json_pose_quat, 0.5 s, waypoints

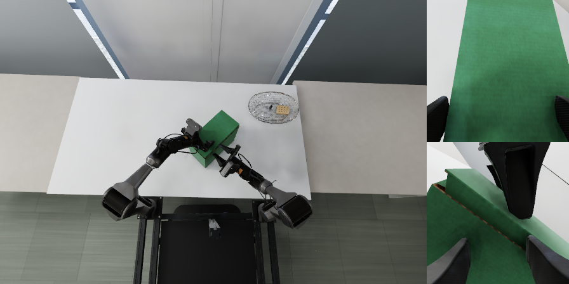R 264 -42 205, 63 77 -11, 64 -43 64, 52. L 324 27 228, 44 -60 -67, -65 -73 22, 99. Camera 0 0 1108, 32 -2 -95, 3 -100 3
{"right": {"position": [0.264, -0.042, 0.205], "rotation": [0.062, -0.522, -0.530, -0.665], "gripper": 0.052}, "left": {"position": [0.324, 0.027, 0.228], "rotation": [0.236, 0.869, -0.285, 0.328], "gripper": 0.099}}

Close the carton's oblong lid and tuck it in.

{"right": {"position": [0.236, -0.075, 0.227], "rotation": [0.058, -0.513, -0.522, -0.679], "gripper": 0.053}, "left": {"position": [0.318, 0.026, 0.208], "rotation": [0.158, 0.866, -0.329, 0.343], "gripper": 0.097}}
